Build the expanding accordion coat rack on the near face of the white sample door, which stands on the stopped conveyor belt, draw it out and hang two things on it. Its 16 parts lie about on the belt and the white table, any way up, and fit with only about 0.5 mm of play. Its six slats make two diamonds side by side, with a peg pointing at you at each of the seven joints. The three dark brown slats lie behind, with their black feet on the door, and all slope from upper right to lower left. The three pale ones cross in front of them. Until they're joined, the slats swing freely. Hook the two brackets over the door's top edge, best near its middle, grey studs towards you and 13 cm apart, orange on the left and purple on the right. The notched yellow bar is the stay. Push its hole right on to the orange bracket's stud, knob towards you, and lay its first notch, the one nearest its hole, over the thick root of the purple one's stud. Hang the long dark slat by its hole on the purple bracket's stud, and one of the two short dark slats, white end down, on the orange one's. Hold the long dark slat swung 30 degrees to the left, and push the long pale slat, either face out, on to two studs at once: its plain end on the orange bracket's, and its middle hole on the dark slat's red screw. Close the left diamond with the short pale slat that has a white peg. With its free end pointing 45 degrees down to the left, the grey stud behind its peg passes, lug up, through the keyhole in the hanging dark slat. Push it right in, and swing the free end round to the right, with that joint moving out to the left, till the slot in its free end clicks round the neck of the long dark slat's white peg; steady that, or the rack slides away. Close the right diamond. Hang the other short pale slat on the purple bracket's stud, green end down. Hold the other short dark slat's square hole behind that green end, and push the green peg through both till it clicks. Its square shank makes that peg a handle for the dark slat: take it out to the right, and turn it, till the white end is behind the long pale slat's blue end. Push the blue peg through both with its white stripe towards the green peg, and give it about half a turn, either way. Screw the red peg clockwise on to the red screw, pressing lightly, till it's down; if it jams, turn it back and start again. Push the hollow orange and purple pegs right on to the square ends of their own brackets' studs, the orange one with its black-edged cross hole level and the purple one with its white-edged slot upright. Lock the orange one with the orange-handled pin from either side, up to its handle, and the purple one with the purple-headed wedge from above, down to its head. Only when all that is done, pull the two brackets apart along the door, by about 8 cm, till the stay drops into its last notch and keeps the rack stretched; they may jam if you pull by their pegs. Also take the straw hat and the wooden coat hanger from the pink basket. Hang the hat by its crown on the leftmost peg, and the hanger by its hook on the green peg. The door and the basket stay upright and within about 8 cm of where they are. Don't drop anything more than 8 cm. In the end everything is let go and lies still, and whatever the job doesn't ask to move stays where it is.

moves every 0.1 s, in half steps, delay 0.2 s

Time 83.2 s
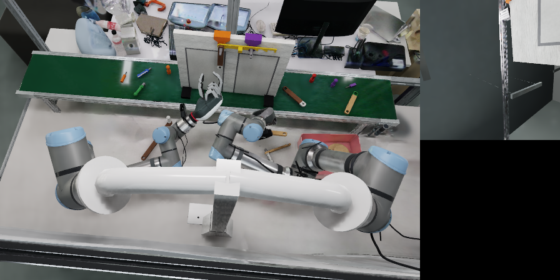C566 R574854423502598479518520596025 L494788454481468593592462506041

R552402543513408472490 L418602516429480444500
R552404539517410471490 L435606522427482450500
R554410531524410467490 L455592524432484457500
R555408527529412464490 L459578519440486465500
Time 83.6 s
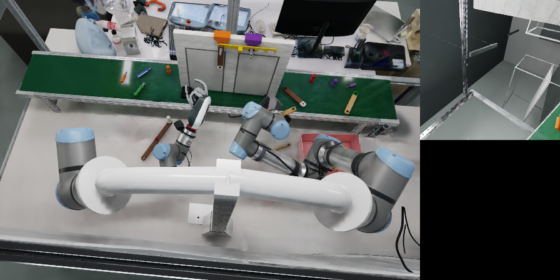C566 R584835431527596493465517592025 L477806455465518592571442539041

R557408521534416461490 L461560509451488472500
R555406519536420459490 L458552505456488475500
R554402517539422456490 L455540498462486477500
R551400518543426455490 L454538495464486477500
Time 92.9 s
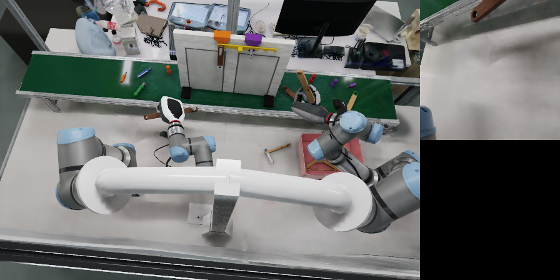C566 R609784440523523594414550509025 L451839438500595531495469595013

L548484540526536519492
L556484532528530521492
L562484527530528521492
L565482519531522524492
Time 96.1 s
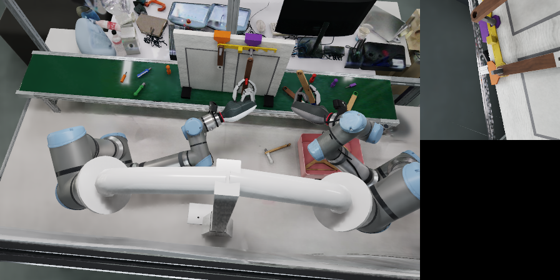C566 R609784440523523594414550509025 L544793454510482598599500490013

L501500502
L503500507
L503500515
L501500521500500498493
L502500525
L502500525
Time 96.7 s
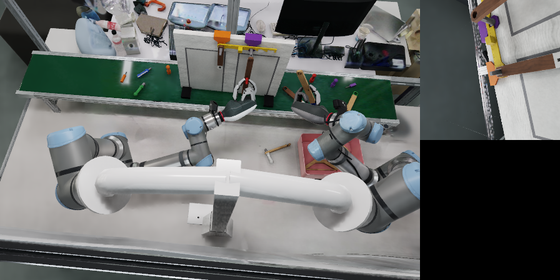C566 R609784440523523594414550509025 L544793457510482598599500490013

L501500521
L501498515
L501498506
hold
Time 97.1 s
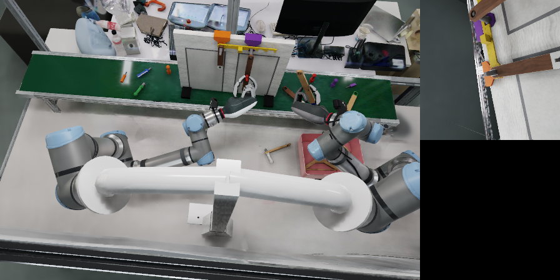C566 R609784440523523594414550509025 L545793460510482598599500490013

hold
hold
L500500500500500500540
L500500500500500500540
L500500500500500500528
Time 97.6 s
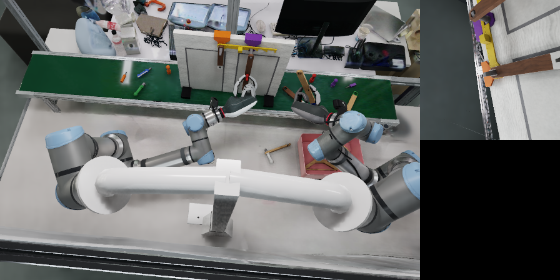C566 R609784440523523594414550509025 L545793460510482598599500490016

L500500500500500500509
L500500500500500500506
L500500500500500500505
L500500500500500500505
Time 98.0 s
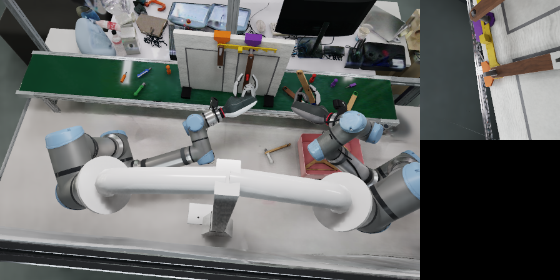C566 R609784440523523594414550509025 L545793460510482598599500490039

L500500500500500500505
L500500500500500500505
L498500500500500500505
L499500498500500500505
L498500481502500500505
L496500466502500500505
L496480456506500499505
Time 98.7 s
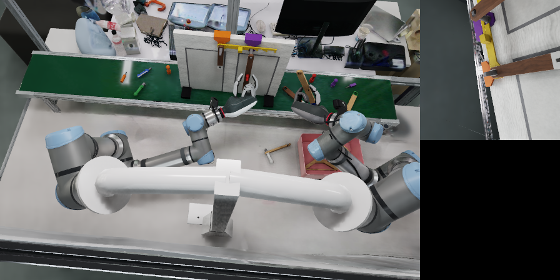C566 R609784440523523594414550509025 L545792460510482598599500490039

L495460460511500498505
L497424479521500499505
L499404498525500498505
L501388513529500499505
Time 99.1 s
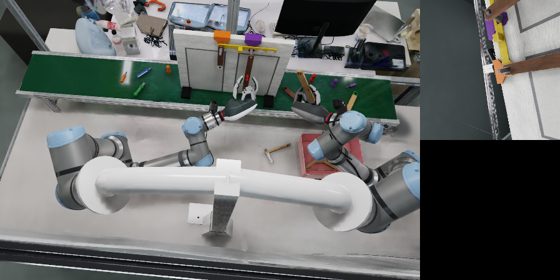C566 R609784440523523594414550509025 L544786453510476596599499490039

L503384515530500497505
L502416525523500497505
L504446534515500497505
L504480536504500499505
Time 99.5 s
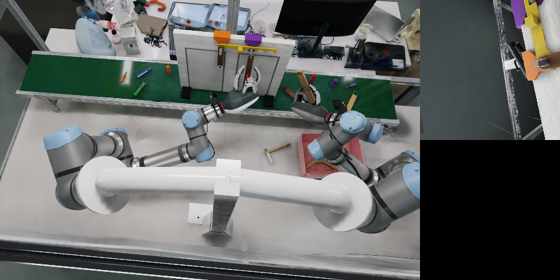C566 R609784440523523594414550509025 L544767456509459591599500490039

L503490530502500500505
L502500517500500500505
L501500506500500500505
L500500500500500500505
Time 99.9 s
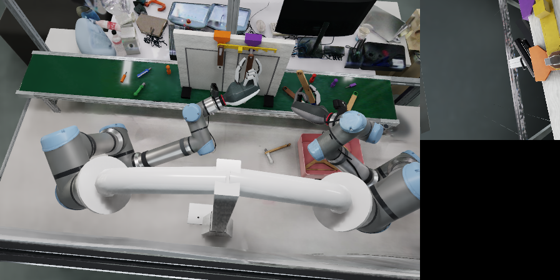C566 R609784440523523594414550509025 L545764462509457590599500490039

L500500500500500500505
L500500498500500500460
L500500498500500500460
L500500500500500500481
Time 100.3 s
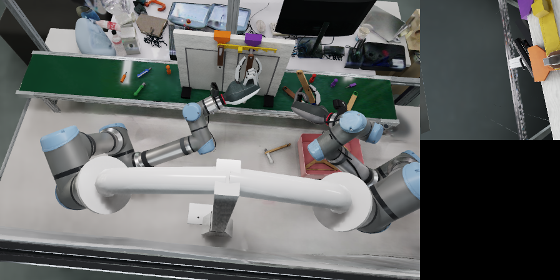C566 R609784440523523594414550509025 L545764462509457590599500490025

L500500500500500500481
L500500500500500500481
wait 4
L501500502498500501490
L501500504496500501490
L502498509
L501498513496500499490
L501498515
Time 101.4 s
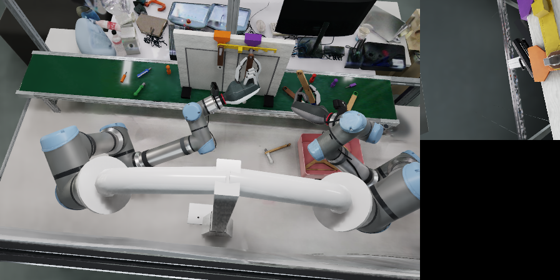C566 R609784440523523594414550509025 L545764462509458590599500490025

L501498515
L499498512
L502496511
L500498508
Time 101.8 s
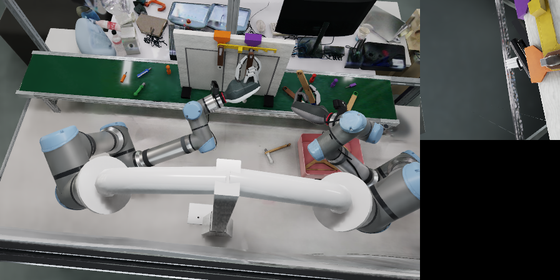C566 R609784440523523594414550509025 L545764464509459591599500490025

L501498506
hold
hold
hold
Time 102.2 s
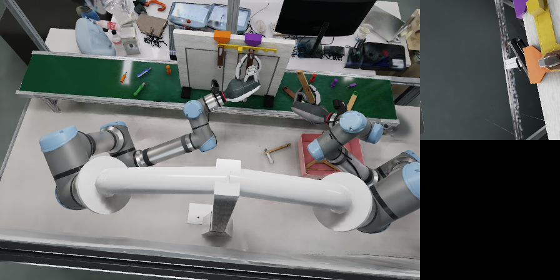C566 R609784440523523594414550509025 L545764466509459591599500490025

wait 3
L501498504501500502490
L501498506
L501500513501498502490
L500502516
L500500518
L500498516
L502500511
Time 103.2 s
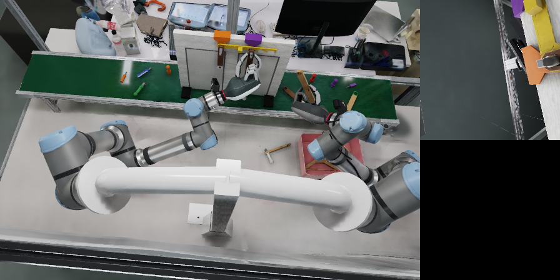C566 R609784440523523594414550509025 L545764468509459591600501491025

L501500506
hold
hold
hold
